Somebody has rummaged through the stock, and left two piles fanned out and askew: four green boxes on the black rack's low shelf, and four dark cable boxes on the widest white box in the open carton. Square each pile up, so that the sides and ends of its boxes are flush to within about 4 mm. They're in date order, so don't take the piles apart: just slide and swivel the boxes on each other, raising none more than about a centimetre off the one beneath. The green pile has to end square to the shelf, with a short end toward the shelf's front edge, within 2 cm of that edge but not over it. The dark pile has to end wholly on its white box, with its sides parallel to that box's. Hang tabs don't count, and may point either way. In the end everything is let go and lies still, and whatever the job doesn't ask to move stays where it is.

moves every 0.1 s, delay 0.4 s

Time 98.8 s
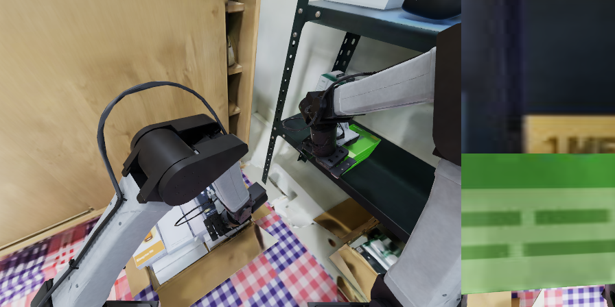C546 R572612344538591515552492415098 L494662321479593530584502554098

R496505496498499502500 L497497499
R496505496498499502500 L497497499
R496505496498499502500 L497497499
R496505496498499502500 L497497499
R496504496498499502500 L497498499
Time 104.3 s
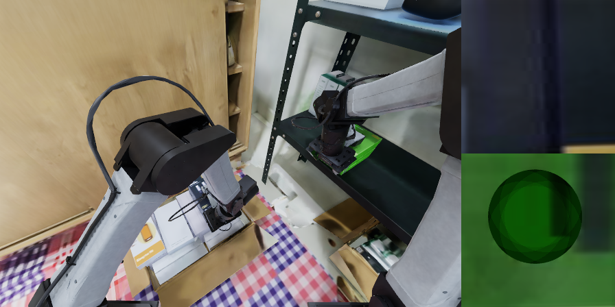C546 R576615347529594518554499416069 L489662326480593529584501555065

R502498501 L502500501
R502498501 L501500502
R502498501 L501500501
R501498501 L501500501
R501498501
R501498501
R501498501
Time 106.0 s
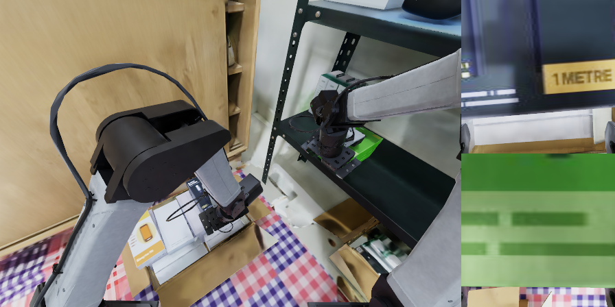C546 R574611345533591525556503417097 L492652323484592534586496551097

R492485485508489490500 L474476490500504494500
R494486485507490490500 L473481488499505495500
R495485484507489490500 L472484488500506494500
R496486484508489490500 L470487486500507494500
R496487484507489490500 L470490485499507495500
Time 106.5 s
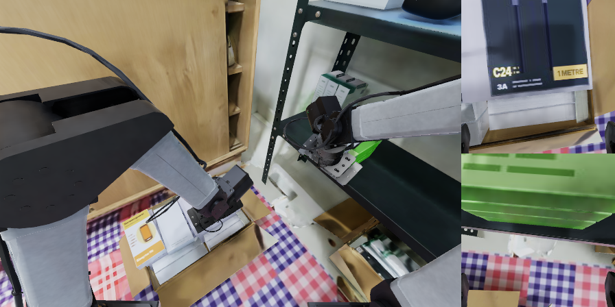C546 R571607340538583541564508424098 L487637321493590543585484549097

R497488483507489490500 L470492485499508494500
R498488483507489489500 L469494485499508493500
R498489484506489490500 L471497484499509494500
R498489484506489489500 L472499484499510494500
R498490483507488489500 L472500484499511493500
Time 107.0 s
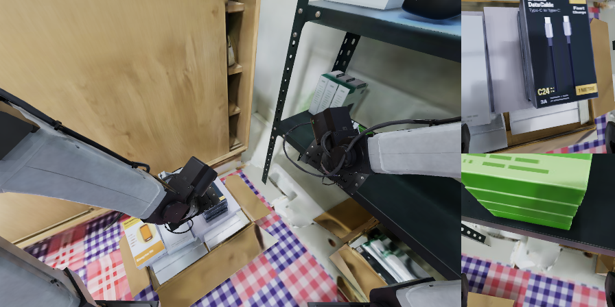C546 R571603335540572556574511433098 L473626319500586550585473546097

R498492484506489490500 L475502484499511493500
R500492482506488489500 L480503483498511495500
R500491481507486489500 L483505482496511496500
R501490479509484487500 L493506487495509497500
R501489480509483486500 L503506494495508497500
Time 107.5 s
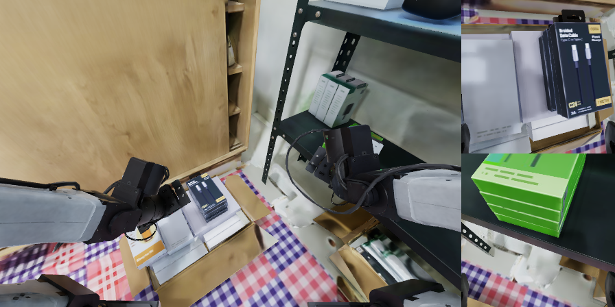C546 R572598329540559570582511443098 L456621317506583556583465543097

R502493479506484487500 L510507495495507496500
R501495481504485488500 L508507495495505496500
R497499488501488492500 L508506496496504496500
R494497494499490495500 L508506496496503496500
R493496496498492498500 L508506496496503496500
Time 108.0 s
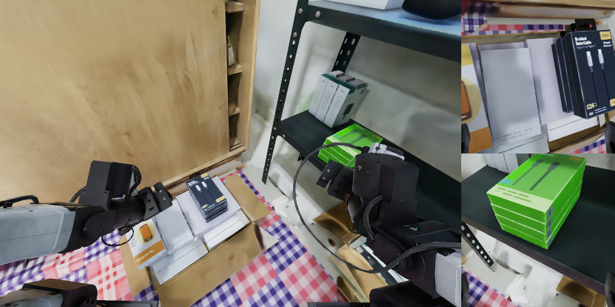C546 R575592321537541584590508457098 L447620314509582556585465538097

R494491497500494499500 L507506496496503496500
R494488500502495500500 L508506496496503496500
R495491501502496501500 L508506496496503496500
R495495502501496501500 L507506496496502496500
R494498502500496501500 L507506496496502496500
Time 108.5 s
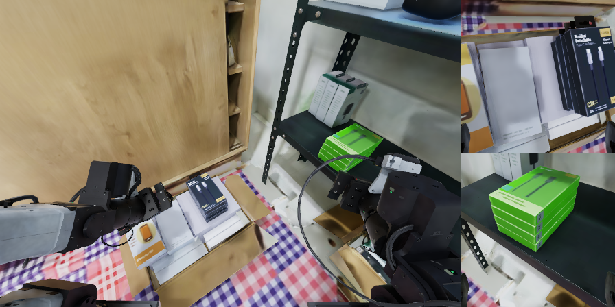C546 R577590316533535588593501464098 L448621314509582556586465537097

R494502502499496501500 L508506496496503496500
R494503501498496501500 L508506496496503496500
R494503501498496501500 L507506496496502496500
R494502501499497501500 L508506496496502496500
R494502501499497501500 L507506496496502496500
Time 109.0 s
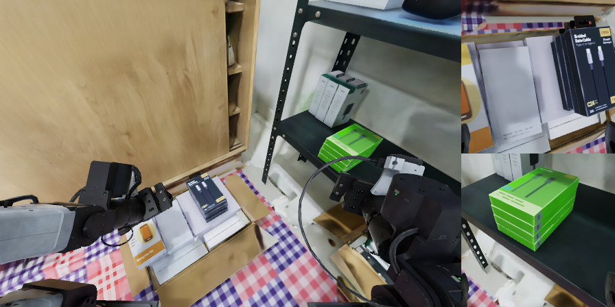C546 R577589315533535588594500465098 L448621314509582556586465537097

R495502501499497501500 L507506496496502496500
R495502501499497501500 L507506496496502496500
R494502501499497501500 L508506496496502496500
R494503501499497501500 L508506496496502496500
R494503501499497501500 L507504497496502496500
R494503501499497501500 L506504498497502496500
R495503501499497501500 L506503498497502497500
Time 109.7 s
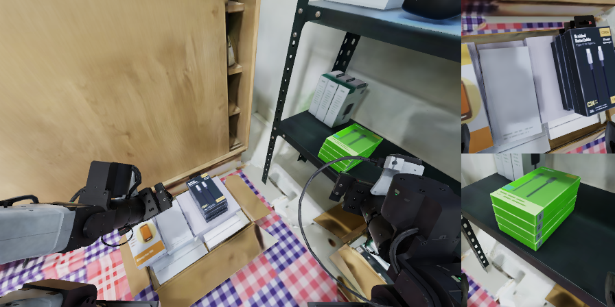C546 R577589315532535588594500466098 L448621314510583556586465537097

R495503501499497501500 L505503498497502497500
R495503501499497501500 L505502499498501497500
R495502501499497500500 L505502499498501497500
R495502501499497500500 L505502499498501497500
R496502501 L505502499498501497500
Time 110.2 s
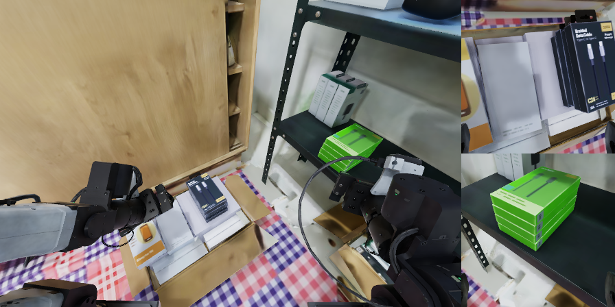C546 R577589315532535588594500466098 L448621314511583554586465537097

R496502501 L505502499498501497500
R496502501 L504502499498501497500
R496502500 L503501500
R496502500 L502499501
R497501501
R497501500 L500499502
R496502500 L500499502
R496501501
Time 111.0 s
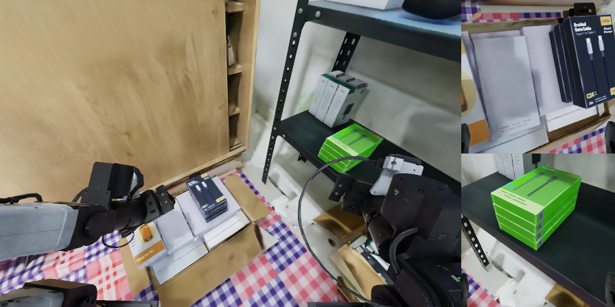C546 R577590315532535588594500466098 L449622313513584553586463536097

R497501501 L500499502
R497502500 L500499502
R496502501 L500498502
R496501501 L500499502
R496502500
R497502500
R497502500
R496502500
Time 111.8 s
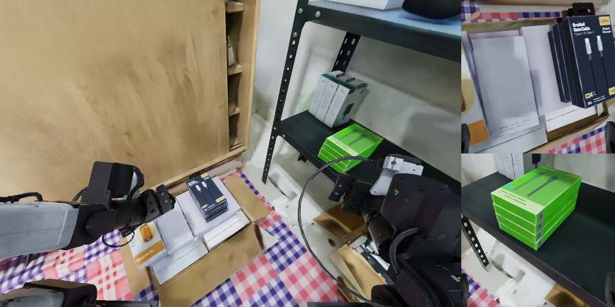C546 R577590315532535588594500466098 L450622313514584553586463536097

R496501501 L509502512494499501500
R496501500 L518505522489498503500
R497502500 L519505525489497503500
R497501500 L520507525488496504500
R496502500 L521509525486495504500
R496501501 L521508524488496504500
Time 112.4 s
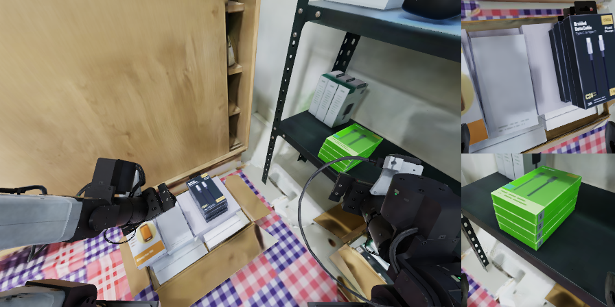C546 R577590315532535588594500466098 L451623315514586548585465538097

R497501500 L521508526488495504500
R497502500 L522510526486495505500
R496501501 L520511524488495505500
R496502500 L519512525489496505500
R496502500 L518513524488496506500
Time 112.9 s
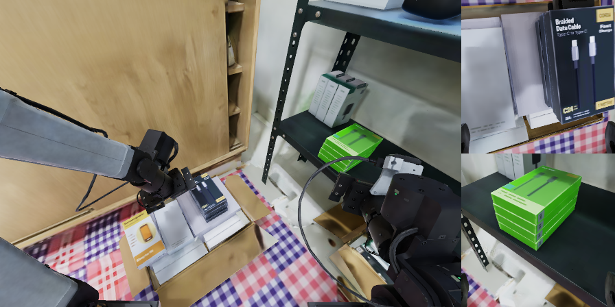C546 R577590315532535588594500466098 L461626326512595530585475546097

R497501500 L517514523489496506500
R497502500 L515515520491497506500
R496501501 L511515514492498506500
R496501501 L508515511493498506500
R497502500 L504511504495499505500
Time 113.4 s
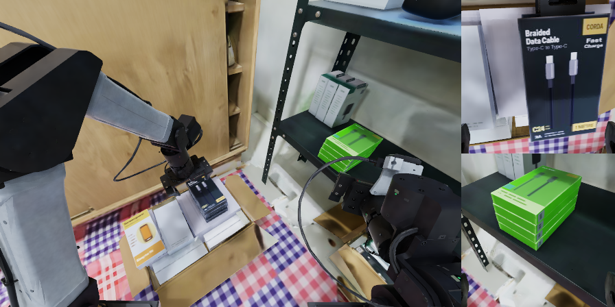C546 R577590315532535588594500466098 L470630338507599510584489553097

R497502500 L502511502498500504500
R496502501 L501511500499500503500
R496502501 L501513500499500503500
R496502500 L501513500499501504500
R497502500 L502513501500501504500
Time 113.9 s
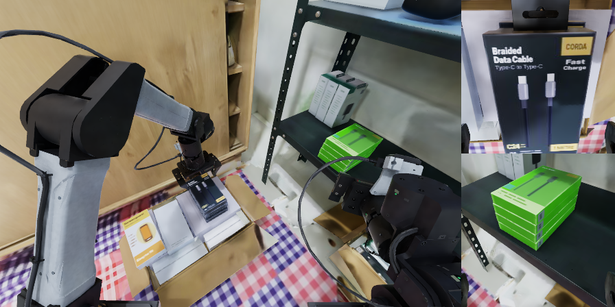C546 R577590315532535588594500466098 L474634345504600500582497557097

R497502500 L503512501500501504500
R496502500 L503511500500501504500
R496502500 L502509499500501504500
R496502500 L501507498500501503500
R497502500 L500505499500501503500
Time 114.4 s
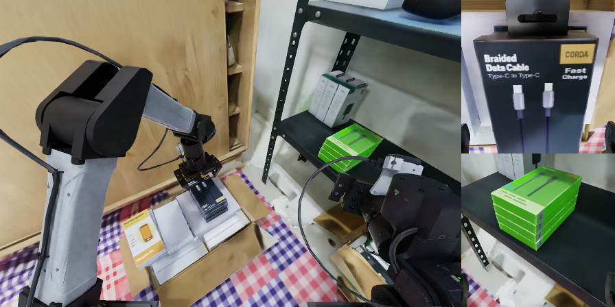C546 R577589315532535588594500466098 L474637346503600499582498557097

R497502500 L500505498500501503500
R496502500 L500505498500501503500
R496502500 L499506497500501503500
R497502500 L499505497500501503500
R497502500 L499506497500501504500
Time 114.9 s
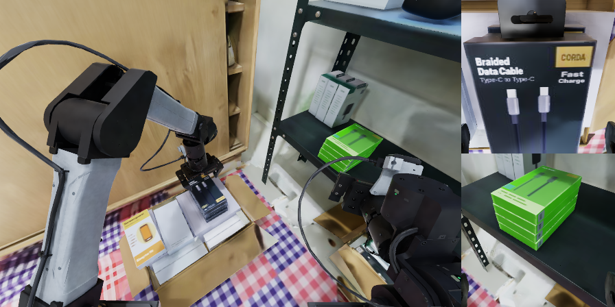C546 R577589315532535588594500466098 L475639346503600499582499557097

R496502500 L499506496500501504500
R496502500 L499506496500501503500
R496502500 L499506496500501503500
R497502500 L499506495499501503500
R497502500 L499506495499501504500
R496502500 L499505495499501504500
R496502500 L499508493499501505500
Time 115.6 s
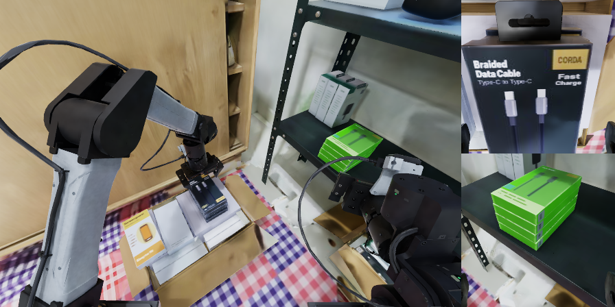C546 R577589315532535588594500466098 L475639347503600500582498557097

R497502500 L498510491498501506500
R497502500 L498510490498501506500
R496502500 L498509492498501506500
R496502500 L497507493499501505500
R496501500 L498504496499501503500
R497502500 L499502498500500501500
R497502500 L499502498
R496502500 L499502497
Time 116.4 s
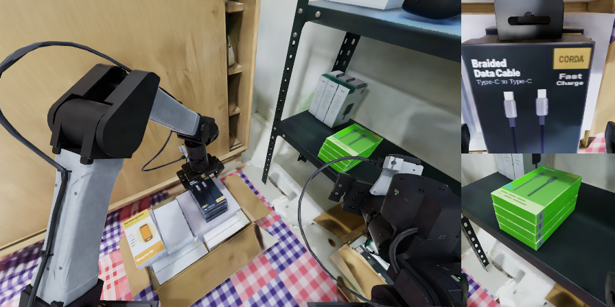C546 R577590315532535588594500466098 L475640346501600500582499557097

R496502500 L500502497
R497502500 L500502496
R497502500 L500502496
R496502500 L500502496
R496502500 L500502497
R496502500 L500502497
R497502500 L499502497
R497501500 L499502497
R496502500 L499502497
R496502501 L499502497
R497502500 L499502497
R497502500 L499502497
R496502500 L498502497
R496502500 L499502497
R496501500 L499502497
R497502500 L498502497
R497501500 L498502497
R496502500 L499502497
R496501501 L499502497
R497501500 L498502497
R497502500 L499502497
R496502500 L498502497
R496501500 L498502497
R496502500 L499502497
R497502500 L499502497
R497501500 L498502497
R496501500 L499506496498503501500
R496501501 L498511496498504501500
R497501500 L498518496498504501500
R497502500 L499523496498504501500
R496501501 L499524496498503501500
R496502500 L499522496498502501500
R496502500 L499517497
R497502500 L499514497499501501500
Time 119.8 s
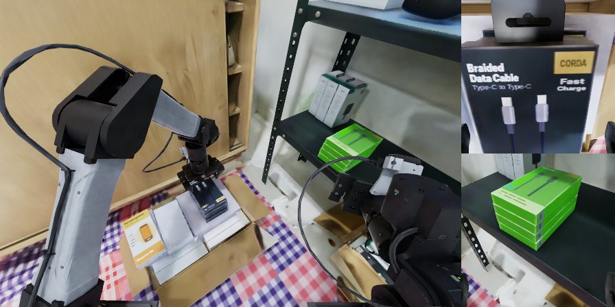C546 R577590315532535588594500466098 L475642347501600500583500556097

R497502500 L500513498
R496502500 L499513498
R496501500 L499514496498500501500
R497501500 L499511496
R497501500 L499509498
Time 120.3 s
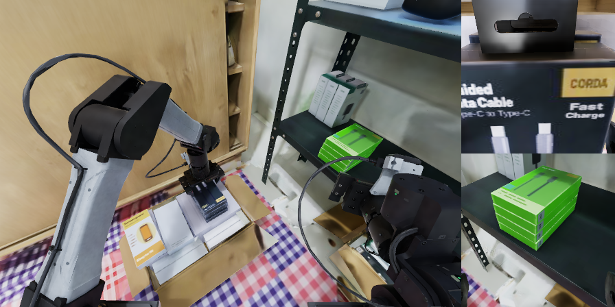C546 R577590315532535588594500466098 L475648347501600499583500556097

R496501501 L500507500
R496501501 L500506500
R496502500 L500505500
R497502500 L500504500
R497502500 L500503500
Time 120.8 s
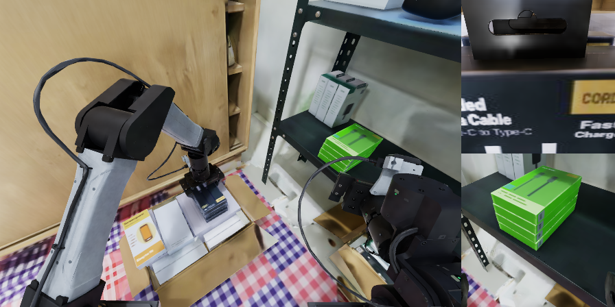C546 R577590315532535588594500466098 L475651346500600498583501556097

R496502500 L500503500
R496502500 L500502500
R496501500 L500502500
R497502500
R497502500 L500502500
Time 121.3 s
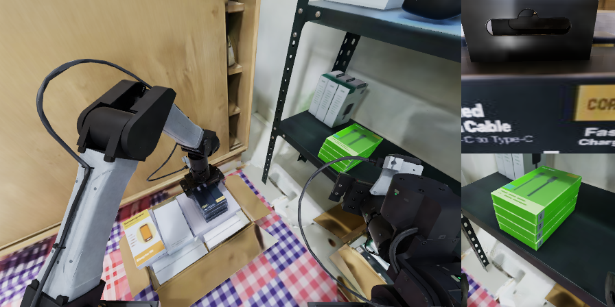C546 R577590315532535588594500466098 L475652346500600498583501556097

R496501500 L500502500
R496502500
R497501500
R497502500
R496501501
R496501500
R496502500 L501499502501500500475
R497501500 L501499501501500500475
R497501500 L500500500500500500486
R496501500 L500500500500500500487
R496501501 L500500500500500500487
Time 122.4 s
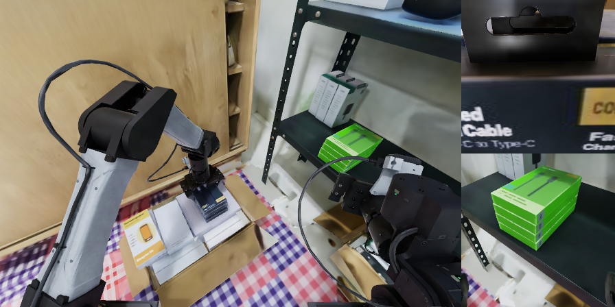C546 R577590315532535588594500466098 L475653346500600498583501556092

R497501500
R497502500
R496502500
R496502500
R496502500
R497502500
R497501500
R496502500
R496501500
R497501500
R497502500
R496501501
R496501500
R496501500 L501488507503500499490
R497501500 L502476515506501498490
R497502500 L498476516506501498490
R496501501 L495477517506501498490
R496502500 L497478516506502498490
R497502500 L498478516506502498490
R497502500 L501483512505502498490
R496501500 L503486509504501499490
R496502500 L504488507504501499490
R496501500 L504491506503501499490
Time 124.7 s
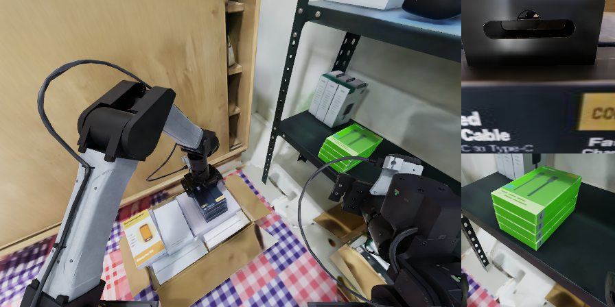C546 R577590315532535588594500466098 L474653346500600498583501556087

R497501500 L503493505
R497501500 L503495503502500500490
R496501500 L503495503
R496501501 L503497502
R497501500 L503499502
R497502500 L502499502
R496501501 L502499502
R496501500 L502499501
R496502500
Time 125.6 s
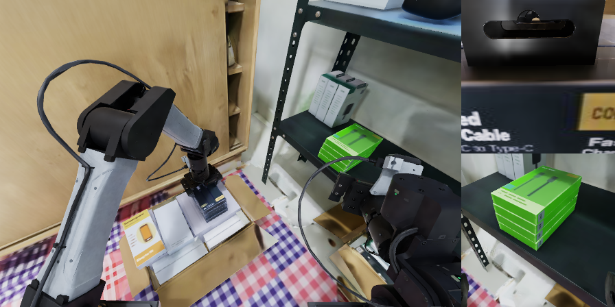C546 R577590315532535588594500466098 L474653347500600499583500556087

R497501500
R497501500
R496501500
R496501501
R497501500
R497501500
R496501500
R496501500
R496501500
R497501500
R497501500
R496501501 L500500500500500500514
R496501501 L500500500500500500512
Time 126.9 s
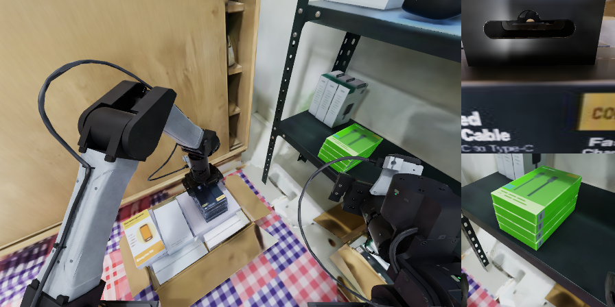C546 R577590315532535588594500466098 L475653347500600500583500556087

R497502500 L500501500500500500509
R497502500
R496501500 L499505498
R496502500 L499508498
R496501500 L498511496
R497502500 L497514495
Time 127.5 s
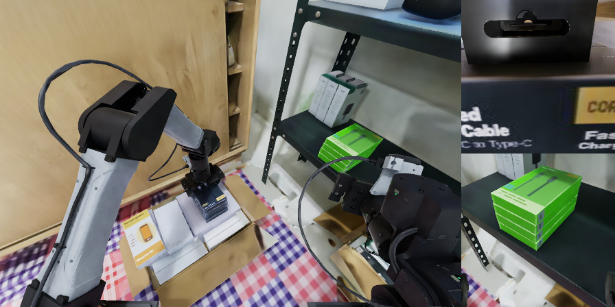C546 R577590315532535588594500466098 L475653348501600501583499556097

R497501500 L497516494
R496502500 L497517493497501501500
R496501501 L497518493497501501500
R497501500 L497517493497501501500
R497502500 L497516493497501501500
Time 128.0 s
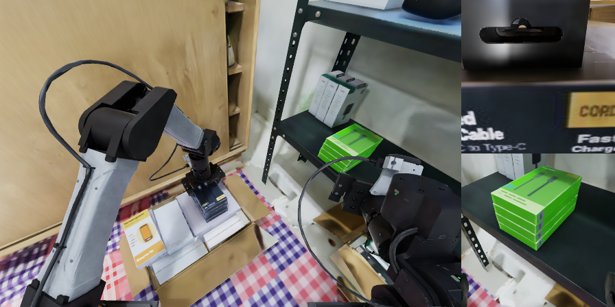C546 R577590315532535588594500466098 L476653349501600503583497556097

R496501500 L497516493497501501500
R496501500 L497516493497501501500
R496501500 L497515493497501500500
R497501500 L497515493497500500500
R497501500 L497515493497500500500
R496501501 L497515493497500500500
R496501501 L497515493497501500500
R497501500 L497515493497500500500
R497502500 L497515493497500500500
R496501501 L497515493497501500500
R496501500 L497515493497500500500
R496501500 L500497500500500500500
R497501500 L503480507503500499500
R497501500 L501481502501500499500
R496501500 L499482498499500500500
R496501501 L499487498499500500500
R497501500 L499490498499500500500
R497502500 L500492499
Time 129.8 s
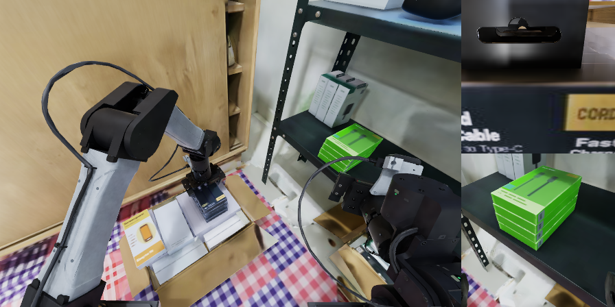C546 R577590315532535588594500466098 L476654349500600503583498556097

R496501501 L500495499499500500500
R496501500 L499497498
R496502500 L499500498
R497501500 L499500498
R497501500 L499500496
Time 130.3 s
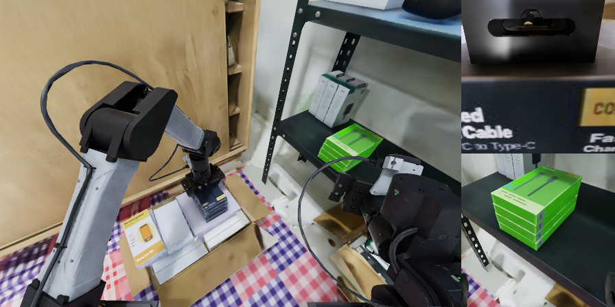C546 R577590315532535588594500466098 L475654348500600501583500556097

R496501500 L499500496
R496501501 L498500496
R497501500 L499500497
R497502500 L499500496
R496501500 L499500496
R496501500 L498500496
R496501500 L499500496
R497501500 L499500496
R497501500 L498500496
R496501501 L499500496
R496501501 L499500497
R497502500 L498500496
R497502500 L498501495
R496501501 L498501494497500501500
R496502500 L497503493497500501500
R496501500 L497505493497500501500
R497501500 L498507494
R497501500 L498509494
R496501501 L498509495
R496501501 L499508497
R497501500 L500507499
R497502500 L500506500500500500500
R496501500 L500503500
R496501500
R497501500 L499500498
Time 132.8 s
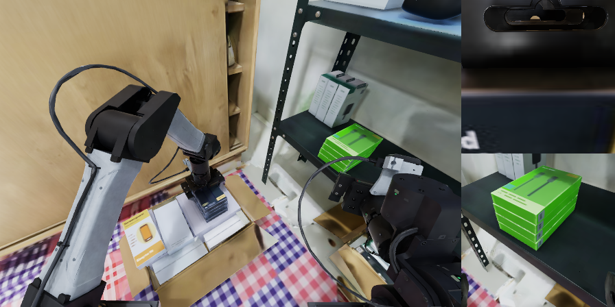C546 R577590315532535588594500466098 L475657346499600499583501556097

R497501500 L499500498
R496501501 L499500498
R496501500 L499500498
R496501500 L499500498
R497501500 L499500498
R497501500 L499500498
R496501500
R496501501
R497501500
R497502500
R496501500 L499500499500500500475
R496501500 L499500500500500500475
R496501500 L499500499499500500485
R497501500 L499500499499500500485
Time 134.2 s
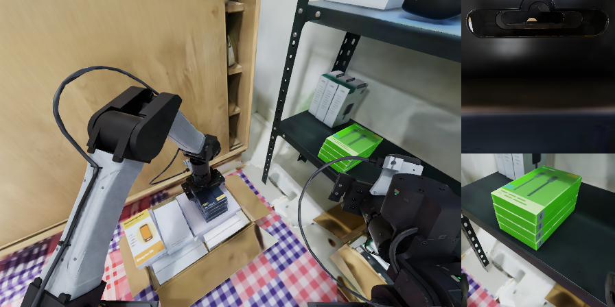C546 R577590315532535588594500466098 L475658347499600500583500556097

R497501500 L500500500500500500485
R496501500
R496501501
R497501500
R497502500
R496501501
R496501501
R496501500
R497501500
R497501500
R496502500
R496501501
R497501500
R497502500
R496501501 L501489502501500499490
R496501500 L503477505
R496501500 L504478503
R497501500 L506479504502501499490
R497501500 L507480509504501498490
R496501500 L507480509504501498490
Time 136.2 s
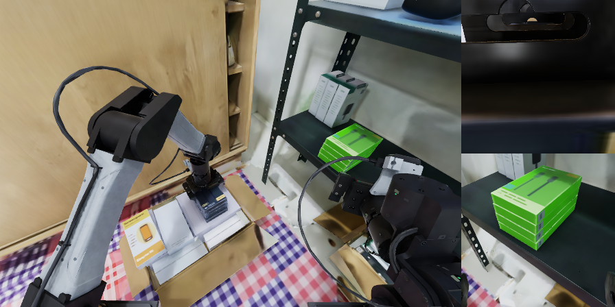C546 R577590315532535588594500466098 L475658346499600500583501556089

R496501501 L506485509504501498490
R497501500 L506488508503501498490
R497502500 L505491507503501498490
R496501501 L505493507503501498490
R496501501 L505496506503501498490
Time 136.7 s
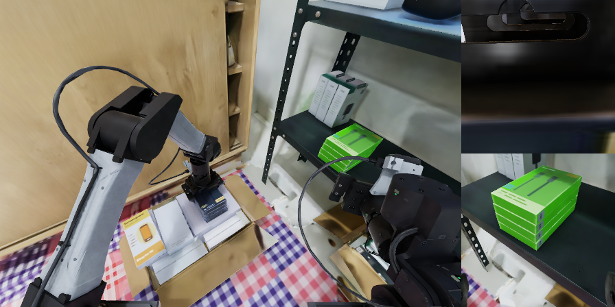C546 R577590315532535588594500466098 L475657344497600497583504556089

R496501500 L504497504
R497502500 L504498504
R497501500 L503500502
R496501500 L502500501
R496501501
R497501500
R497501500
R496501501
R496501501
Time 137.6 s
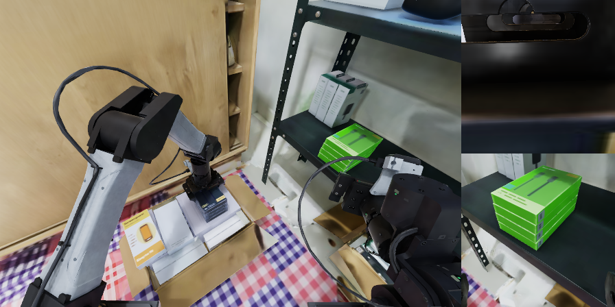C546 R577590315532535588594500466098 L475657346498600499583502556089

R496502500
R497502500
R497501500
R496501500
R496501501
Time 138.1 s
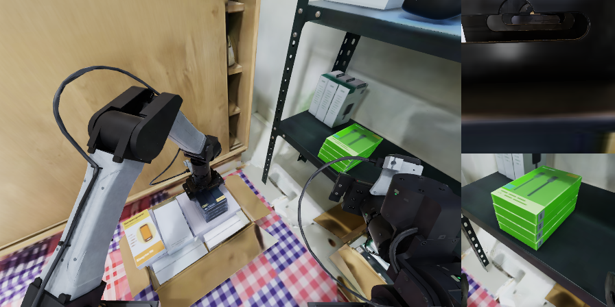C546 R577590315532535588594500466098 L475658346498600499583502556089

R497501500
R497502500
R496501501
R496501501
R496502500 L500500500499500500514
R497501500 L500500499499500500511
R497502500 L500500500500500500508
R496501501 L499501499
R496501500 L500497501
R497501500 L500492503
R497501500 L502486507
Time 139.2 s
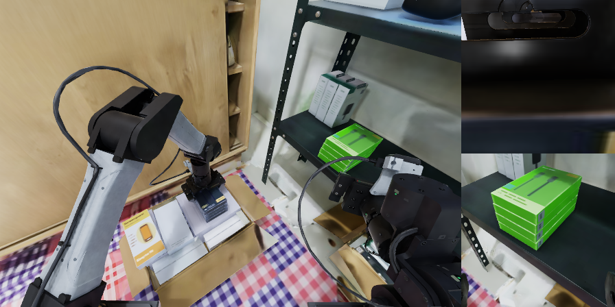C546 R577590315532535588594500466098 L475658345498600499583502555097

R496501501 L502481509503499499500
R496501501 L503481511504499499500
R496501500 L504481513504499499500
R497501500 L503484510503499499500
R497501500 L503487511504499499500
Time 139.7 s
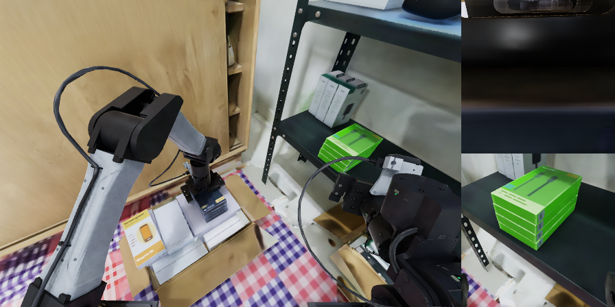C546 R577590315532535588594500466098 L475658343498600496583504555097

R496501501 L503490511504499499500
R496501501 L502493510503499499500
R497501500 L502495509
R497502500 L502495509503499499500
R496501501 L502494508
